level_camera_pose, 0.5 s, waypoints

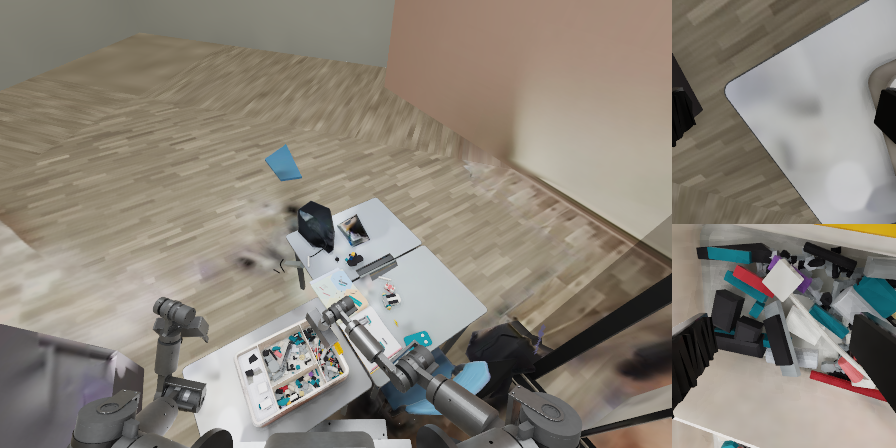R -78 1369 540, -19 97 15, 60 24 -77, 68. L -563 1219 462, 0 100 1, 100 0 4, 96. Camera 1431, 0 75 66, 100 -1 0
R481842385481597515560524423068 L359805366500600501600500504096

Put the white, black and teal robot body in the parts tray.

R486829388486598516550521416068
